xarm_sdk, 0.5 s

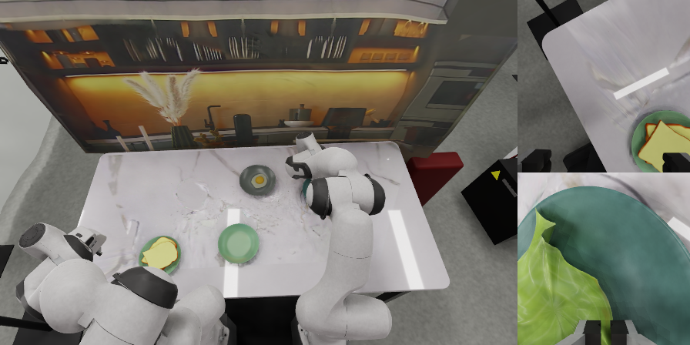R 610 -294 25, -32 -28 -91, 68 60 -42, 6. L 206 583 244, 0 0 -100, 87 -50 0, 78. Camera -94 -4 1219, 55 -1 -84, -5 -100 -2
right.set_servo_cartesian([609.6, -294.4, 25.4, -155.0, 0.0, 131.6])
right.set_gripper_position(68)
left.set_servo_cartesian([205.6, 582.6, 244.3, 179.9, -0.1, 60.3])
left.set_gripper_position(849)

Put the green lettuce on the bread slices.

right.set_servo_cartesian([609.3, -294.7, 60.8, -155.1, 0.0, 131.5])
right.set_gripper_position(51)
left.set_servo_cartesian([205.6, 582.4, 244.2, 179.9, -0.2, 60.4])
left.set_gripper_position(850)
